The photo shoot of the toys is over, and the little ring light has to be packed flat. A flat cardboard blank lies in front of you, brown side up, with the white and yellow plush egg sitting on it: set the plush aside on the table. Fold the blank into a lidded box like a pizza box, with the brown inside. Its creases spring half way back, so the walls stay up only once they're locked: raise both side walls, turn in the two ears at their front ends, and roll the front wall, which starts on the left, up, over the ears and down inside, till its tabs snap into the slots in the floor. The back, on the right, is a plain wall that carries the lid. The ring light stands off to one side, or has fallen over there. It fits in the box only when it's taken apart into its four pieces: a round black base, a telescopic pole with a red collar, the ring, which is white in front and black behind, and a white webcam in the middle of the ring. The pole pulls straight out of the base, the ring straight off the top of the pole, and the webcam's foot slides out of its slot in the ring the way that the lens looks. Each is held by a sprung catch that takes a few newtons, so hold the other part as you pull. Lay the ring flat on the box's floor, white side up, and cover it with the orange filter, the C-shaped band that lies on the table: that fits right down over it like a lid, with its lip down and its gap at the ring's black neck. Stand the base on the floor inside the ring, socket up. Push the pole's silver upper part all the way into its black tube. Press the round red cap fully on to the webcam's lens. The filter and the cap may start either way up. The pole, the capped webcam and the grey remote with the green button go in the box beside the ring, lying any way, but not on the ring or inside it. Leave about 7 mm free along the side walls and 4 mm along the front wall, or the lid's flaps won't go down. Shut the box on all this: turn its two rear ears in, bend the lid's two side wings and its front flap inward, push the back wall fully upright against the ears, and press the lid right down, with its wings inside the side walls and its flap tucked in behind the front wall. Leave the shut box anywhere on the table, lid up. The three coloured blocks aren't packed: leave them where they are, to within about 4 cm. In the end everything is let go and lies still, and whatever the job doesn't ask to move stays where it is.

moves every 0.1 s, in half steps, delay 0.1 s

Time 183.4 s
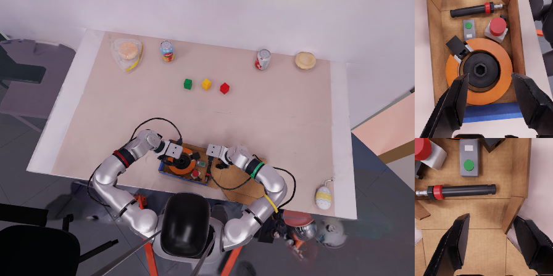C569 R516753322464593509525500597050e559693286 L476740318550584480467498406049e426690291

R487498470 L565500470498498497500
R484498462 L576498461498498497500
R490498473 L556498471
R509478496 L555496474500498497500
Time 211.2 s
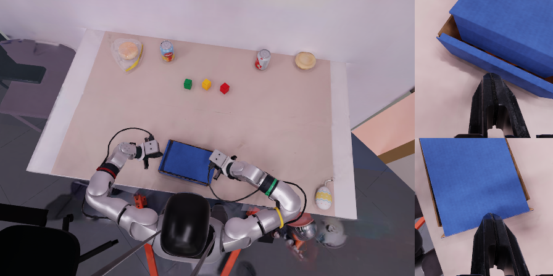C569 R513741314446578532552501585000e569695273 L456754328569571513522497402000e418701280

R532544486
R517558490
R505544494
R490522500
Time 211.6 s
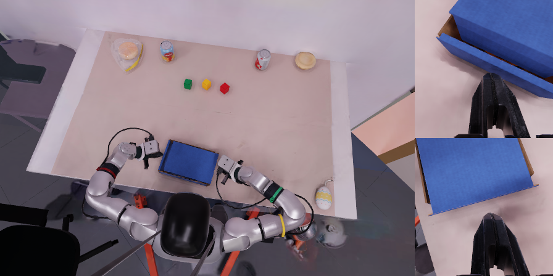C569 R518748312444577532550500586000e572696267 L456754328569571513522497402000e418701280

R477506502
R470506503
R470506503
R480506500
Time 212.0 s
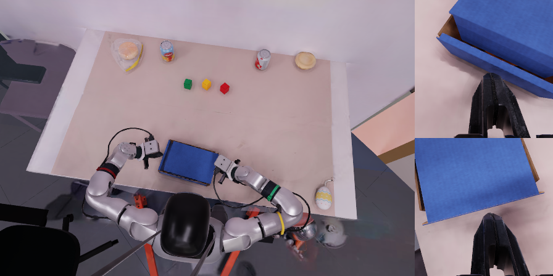C569 R515750313444576533549499587000e571698269 L456754328569571513522497402000e418701280

R482504499
R480502500
R477502499
R483502497
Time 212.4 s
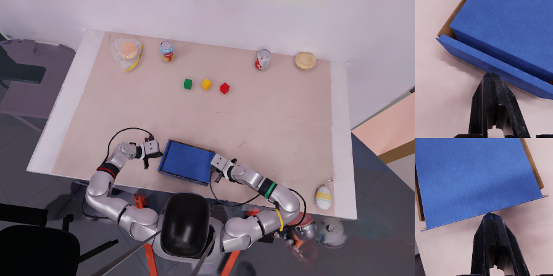C569 R512750314445577533550499587000e570700272 L456754328569571514522497402000e418701280

R483500497
R477498499
R473498500
R473498500
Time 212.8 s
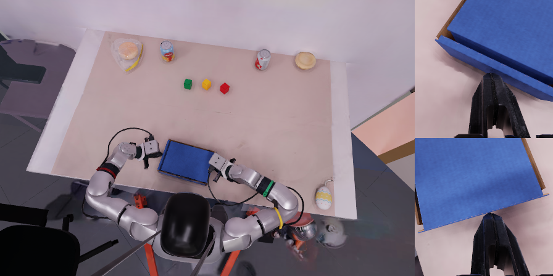C569 R511751315447578533551499586000e569700274 L456754328569571514522497403000e418701280

R479498498
R482496496
R481496494498496504500
R482496493498496504500
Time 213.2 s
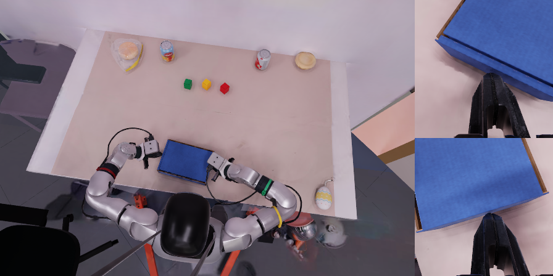C569 R510751316447578533551498586000e568701275 L456754328568572514523498403000e418701280

R484494495499496506500
R482494493498496507500
R482494493498496507500
R484496495499496506500
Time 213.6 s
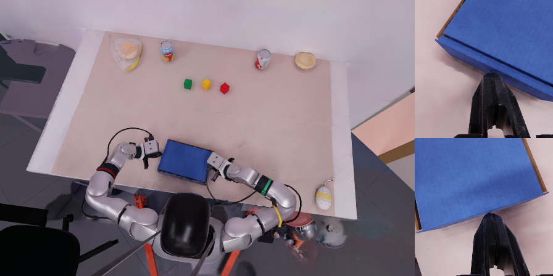C569 R510751316448579533552498586000e568701275 L456754328568572514523498403000e418701280

R485496496499496506500
R488496497501496504500
R508490491
R529484486
R523456488
